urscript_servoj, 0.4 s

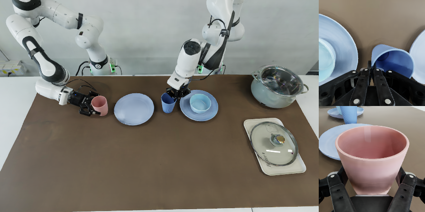R joints 76 -62 -103 -152 22 147 -120, 441 -312 53, 22 93 -29, 97 -24 -1, 72. L joints -6 -2 -33 -130 -8 133 -35, 422 89 97, -1 -10 -99, 8 -99 10, 5. Camera 1043 -36 899, -58 4 -81, 3 100 2
servoj([1.3266, -1.0835, -1.7922, -2.6457, 0.3830, 2.5733, -2.1021]) # right
rq_move(46) # right
servoj([-0.1093, -0.0284, -0.5825, -2.2747, -0.1422, 2.3193, -0.6093]) # left
rq_move(241) # left

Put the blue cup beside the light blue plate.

servoj([1.3344, -1.0814, -1.8026, -2.6419, 0.3702, 2.5845, -2.1065]) # right
rq_move(161) # right
servoj([-0.1073, -0.0471, -0.5838, -2.2992, -0.1267, 2.3391, -0.6169]) # left
rq_move(255) # left
